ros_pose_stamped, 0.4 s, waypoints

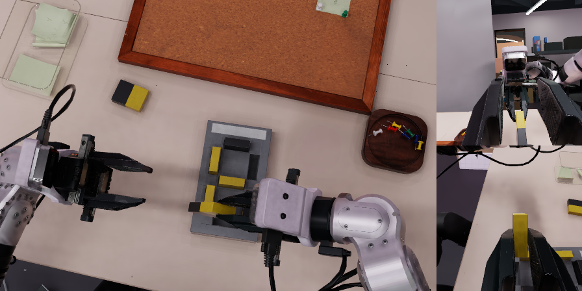R 231 -27 174, -7 90 -42, 100 8 1, 11. L 228 70 237, 3 -89 46, -100 -6 -4, 28. Camera 143 -37 844, 23 5 -97, 23 -97 0
right_pose: {position: {x: 0.2308, y: -0.0267, z: 0.1736}, orientation: {x: -0.571, y: -0.620, z: -0.368, w: 0.393}}
right_gripper: {position: 0.0115}
left_pose: {position: {x: 0.2282, y: 0.0701, z: 0.2366}, orientation: {x: 0.367, y: -0.371, z: 0.628, w: 0.577}}
left_gripper: {position: 0.0278}

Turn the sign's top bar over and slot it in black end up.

right_pose: {position: {x: 0.2314, y: -0.0272, z: 0.2116}, orientation: {x: -0.492, y: -0.546, z: -0.468, w: 0.491}}
right_gripper: {position: 0.0000}
left_pose: {position: {x: 0.2273, y: 0.0583, z: 0.2382}, orientation: {x: 0.360, y: -0.373, z: 0.629, w: 0.579}}
left_gripper: {position: 0.0283}
